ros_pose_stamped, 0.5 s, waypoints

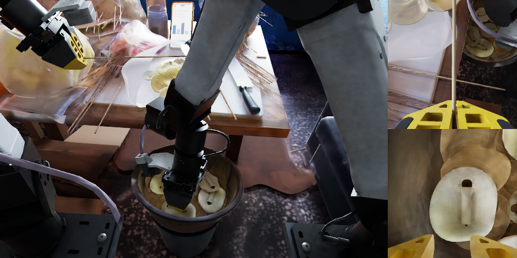R 142 43 316, -27 11 -96, 91 -29 -29, 26. L 286 248 564, 10 -55 -83, -98 -18 0, 1. Camera -138 19 798, 73 1 -69, 3 -100 3
right_pose: {position: {x: 0.1417, y: 0.0430, z: 0.3164}, orientation: {x: -0.798, y: -0.584, z: 0.080, w: 0.125}}
right_gripper: {position: 0.0263}
left_pose: {position: {x: 0.2863, y: 0.2482, z: 0.5636}, orientation: {x: 0.734, y: -0.613, z: 0.224, w: 0.189}}
left_gripper: {position: 0.0007}

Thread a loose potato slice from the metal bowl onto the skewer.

right_pose: {position: {x: 0.1439, y: 0.0446, z: 0.3094}, orientation: {x: -0.799, y: -0.583, z: 0.080, w: 0.125}}
right_gripper: {position: 0.0258}
left_pose: {position: {x: 0.2866, y: 0.2469, z: 0.5630}, orientation: {x: 0.736, y: -0.608, z: 0.228, w: 0.193}}
left_gripper: {position: 0.0000}
